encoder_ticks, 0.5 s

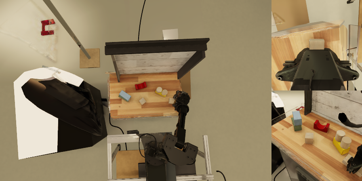R joints -28 11 35 2 45 70, 242 -126 42, 0 0 -100, -99 17 0, 29. Camera 172 86 910, 16 -1 -99, -5 -100 0
1727,2170,2442,2073,2558,2840,29

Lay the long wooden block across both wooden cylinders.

1738,2138,2424,2073,2611,2900,18
